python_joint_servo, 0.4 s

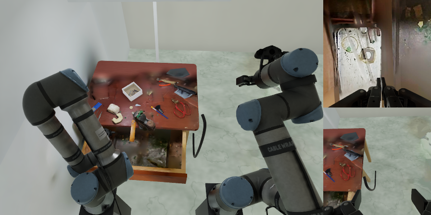R joints -73 -53 -112 -77 82 17, 374 -368 439, 50 0 -87, -2 -100 -2, 88. L joints -53 -135 -158 26 90 39, 289 355 -147, 4 2 -100, -4 -100 -3, 5. Camera -171 -31 1068, 56 3 -83, 3 -100 -2
right.servo_j([-1.269, -0.924, -1.946, -1.341, 1.426, 0.291])
right.gripper.move(0.088)
left.servo_j([-0.931, -2.362, -2.753, 0.446, 1.569, 0.676])
left.gripper.move(0.005)

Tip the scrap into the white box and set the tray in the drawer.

left.servo_j([-0.931, -2.358, -2.749, 0.431, 1.569, 0.676])
left.gripper.move(0.022)
